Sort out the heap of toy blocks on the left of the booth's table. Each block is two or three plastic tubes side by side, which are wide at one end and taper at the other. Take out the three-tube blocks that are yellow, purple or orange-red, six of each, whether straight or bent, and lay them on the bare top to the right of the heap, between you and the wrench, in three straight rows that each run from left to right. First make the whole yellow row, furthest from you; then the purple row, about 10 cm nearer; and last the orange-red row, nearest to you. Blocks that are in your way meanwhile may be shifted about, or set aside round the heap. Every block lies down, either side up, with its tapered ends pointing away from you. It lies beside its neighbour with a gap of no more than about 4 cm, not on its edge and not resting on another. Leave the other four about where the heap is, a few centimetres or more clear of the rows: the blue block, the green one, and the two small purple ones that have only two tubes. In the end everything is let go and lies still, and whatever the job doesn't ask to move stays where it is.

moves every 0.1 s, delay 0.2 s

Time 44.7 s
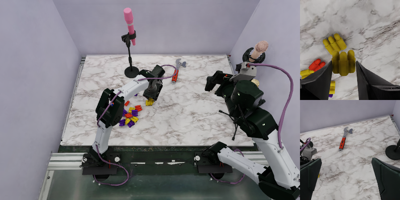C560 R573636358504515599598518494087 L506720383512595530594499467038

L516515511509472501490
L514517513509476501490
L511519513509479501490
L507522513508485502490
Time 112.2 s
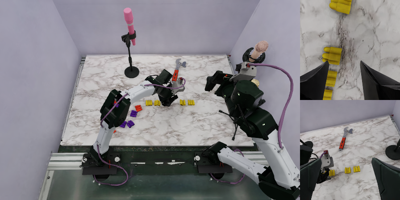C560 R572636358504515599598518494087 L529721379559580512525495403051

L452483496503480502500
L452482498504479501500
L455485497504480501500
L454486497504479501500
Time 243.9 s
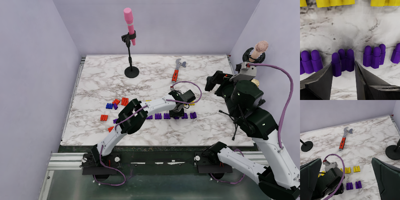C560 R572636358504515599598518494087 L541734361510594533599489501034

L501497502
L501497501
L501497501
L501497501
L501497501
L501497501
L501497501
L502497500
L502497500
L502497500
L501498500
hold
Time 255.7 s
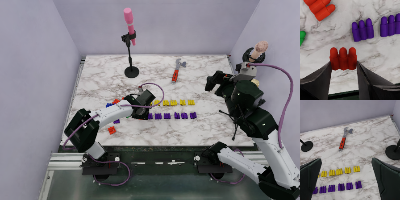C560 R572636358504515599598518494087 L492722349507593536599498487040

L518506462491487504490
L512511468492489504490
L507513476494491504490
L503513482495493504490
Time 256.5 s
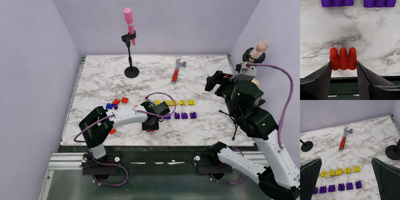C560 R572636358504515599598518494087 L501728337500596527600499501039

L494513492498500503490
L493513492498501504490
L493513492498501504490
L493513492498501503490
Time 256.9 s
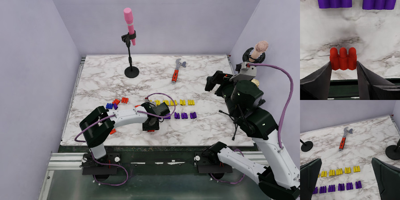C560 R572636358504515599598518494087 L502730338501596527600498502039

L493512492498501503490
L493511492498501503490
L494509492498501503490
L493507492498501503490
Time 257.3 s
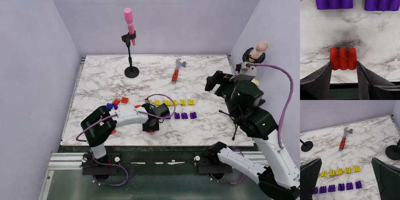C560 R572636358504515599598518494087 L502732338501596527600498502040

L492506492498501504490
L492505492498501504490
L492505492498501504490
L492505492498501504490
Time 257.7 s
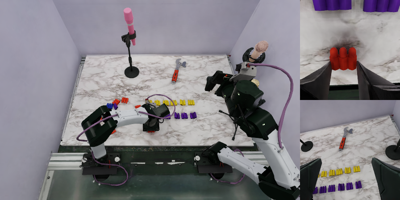C560 R572636358504515599598518494087 L502733338501596527600498502040

L492505492498501504490
L493504493498501503490
L494502496
L495500497
L497499499
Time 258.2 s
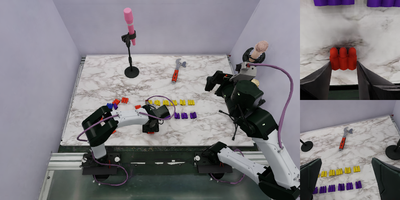C560 R572636358504515599598518494087 L501734336500597526600500501040

L498499499
hold
hold
hold
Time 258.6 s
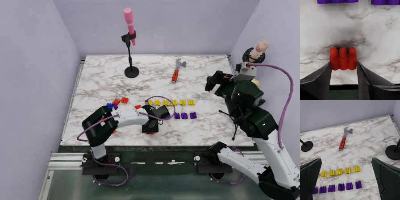C560 R572636358504515599598518494087 L500734336499597525600501501040

hold
L501499501501500500517
L500499501501500500517
L501499501501499500515
hold
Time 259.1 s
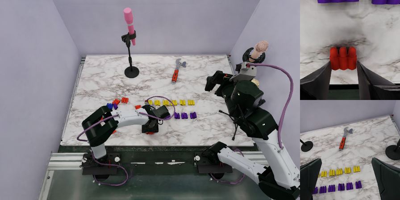C560 R572636358504515599598518494087 L500734336499597525600501501054

L502491502
L504483503
L503470505501500500500
L503457509
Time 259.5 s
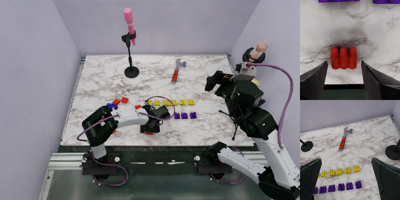C560 R572636358504515599598518494087 L499734335497597524600502501055

L492459517501504498510
L478464524500507498510
L467472529498510500507
L464480532497512500500
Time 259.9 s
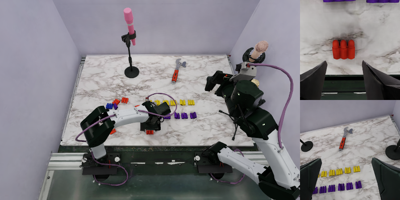C560 R572636358504515599598518494087 L498725338498597524600502500064

L467485532497516500500
L471487532497518499500
L472488534498519498500
L473488535499519497500
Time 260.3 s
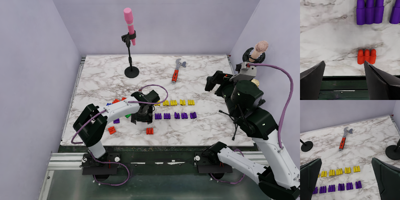C560 R572636358504515599598518494087 L485723347496598519600505493064

L474489536499519497500
L474490537498520498500
L474492538498520498500
L473495538497520499500
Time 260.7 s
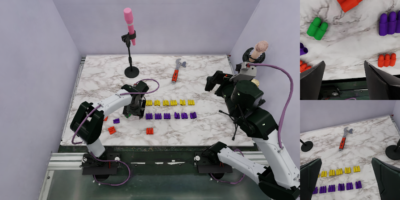C560 R572636358504515599598518494087 L475721356499599517598504480064

L471497536497520499500
L470497536497520498500
L471496536497520498500
L470496536497519498500
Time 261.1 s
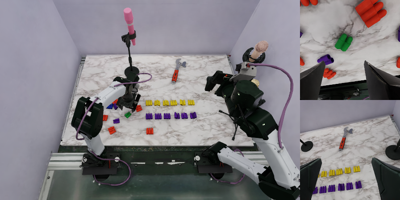C560 R572636358504515599598518494087 L464721367501599513594504466064

L471497536497519498500
L473498532497517498500
L480498525498514497500
L484500520498512497500
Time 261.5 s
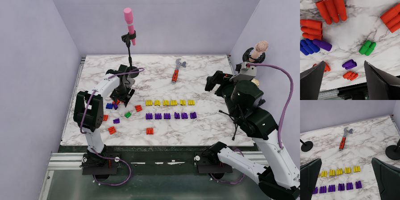C560 R572636358504515599598518494087 L454720377502600510588502454064

L488502517499511497500
L490503517499509497500
L491504516500507497500
L492503515500506497500
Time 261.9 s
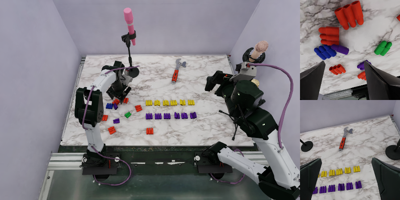C560 R572636358504515599598518494087 L449721382503600507584501446064

L494501514500505497500
L495501515501505497500
L495501514501504497500
L495502513500504497500
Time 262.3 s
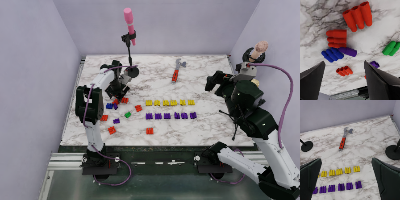C560 R572636358504515599598518494087 L447722384504600506582501442064

L496501513501503497500
L498500511501502497500
L499499508501502497500
L501499508501501497500
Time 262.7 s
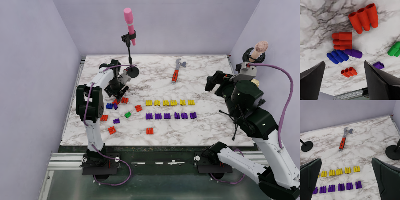C560 R572636358504515599598518494087 L445723386504600506580500440064

L501499508501501497500
L501499508501501497500
L500499507
L500500504
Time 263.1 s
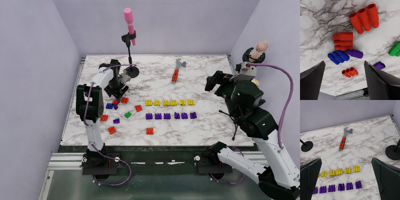C560 R572636358504515599598518494087 L445723387505600506580500439064

hold
hold
hold
hold
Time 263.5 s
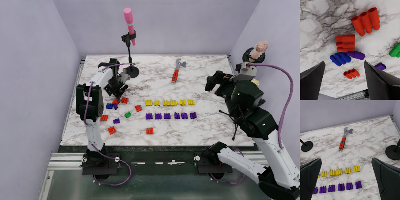C560 R572636358504515599598518494087 L445723388507600506579499439064

hold
L500509499
L500517498500499501500
L500518498
L500523497
L500523498
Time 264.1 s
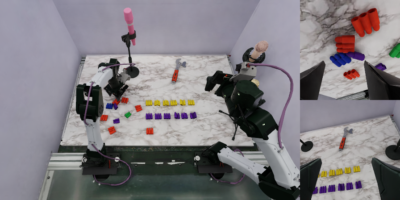C560 R572636358504515599598518494087 L445725388507600506579498439064

L500521499
L500519499
L500517500
L500517500
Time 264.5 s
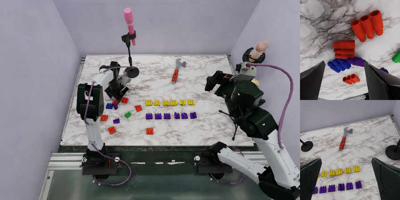C560 R572636358504515599598518494087 L445729387506600505579498439064

L500517499
L500517499
L499514498
L499512498
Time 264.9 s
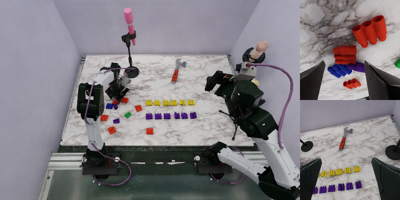C560 R572636358504515599598518494087 L445732388507600505579498439064

L499511498
L500510497
L500509497
L500508496
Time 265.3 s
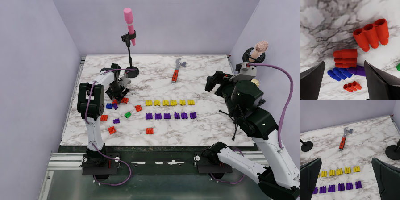C560 R572636358504515599598518494087 L445733388507600506579498439064

L499508497
L499508496
L499506497
L499504499
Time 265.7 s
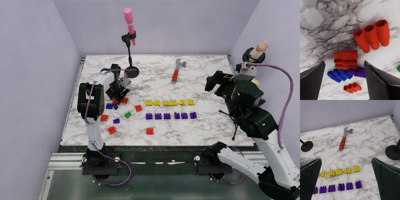C560 R572636358504515599598518494087 L445735388507600506579498439064

hold
hold
hold
hold
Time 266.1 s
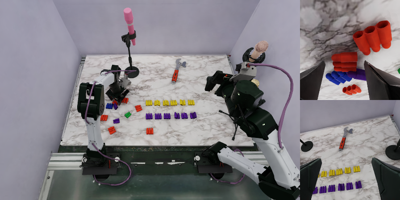C560 R572636358504515599598518494087 L445735387506600506580499440064

hold
hold
hold
L500499499500500500460
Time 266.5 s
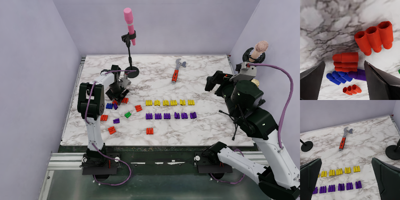C560 R572636358504515599598518494087 L445736387506600506580499440064

L501499499500500500460
L501499499500500500468
L501499500500500500486
L501498500500500500486
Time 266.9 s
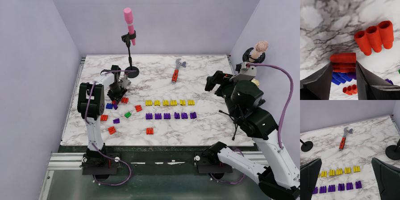C560 R572636358504515599598518494087 L445736387506600506580499440036

L500498500500500500486
L501495500
L501491500
L501481504
L501472508
L502464515
L503462519
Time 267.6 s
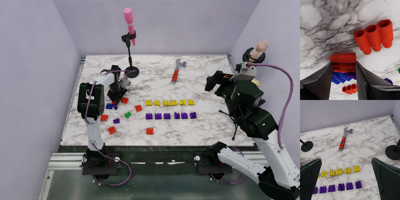C560 R572636358504515599598518494087 L445734387505600505580499440036

L502474511
L500487502
L499497494496500500490
L499498495496500500490
